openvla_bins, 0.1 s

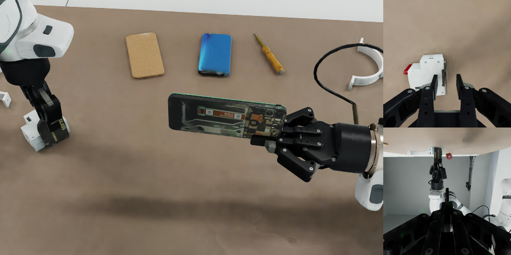R 106 15 712, -99 -12 7, -14 78 -62, 9. L -264 -14 839, 7 69 72, 62 54 -57, 34. Camera 717, 1 -62 -79

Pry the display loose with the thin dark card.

128 128 128 128 128 128 0 128 128 128 128 128 128 88
